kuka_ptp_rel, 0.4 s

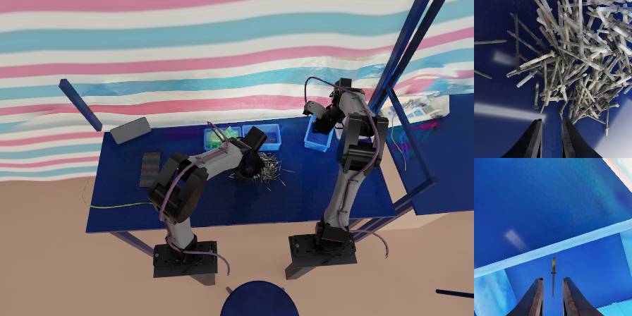R joints -14 121 92 -54 -17 -61, 429 -282 63, 19 25 -95, 75 -66 -3, 13. L joints -41 100 62 -36 5 -66, 260 -19 57, 14 -24 -96, 39 -88 28, 14. Camera -172 44 973, 48 -1 -88, -6 -100 -2

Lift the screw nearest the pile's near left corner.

R: PTP_REL {A1 -0.26, A2 -1.10, A3 2.66, A4 -3.78, A5 -0.06, A6 -0.06}
R: GRIP(13.6)
L: GRIP(13.0)
